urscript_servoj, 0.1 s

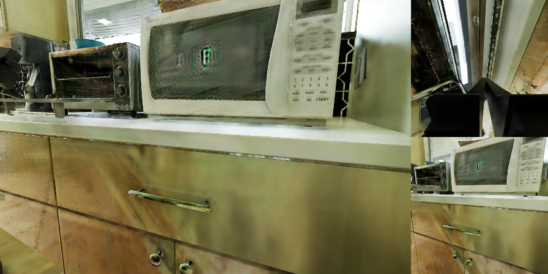R joints 51 57 11 12 20 113, 222 182 79, 76 39 -53, -54 -8 -84, 0. Camera -45 -595 57, 86 49 -16, 49 -87 0
servoj([0.8917, 0.9941, 0.1922, 0.2085, 0.3503, 1.9746])
rq_move(255)

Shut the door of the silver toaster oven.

servoj([0.8676, 1.0852, 0.1545, 0.3428, 0.3233, 1.9539])
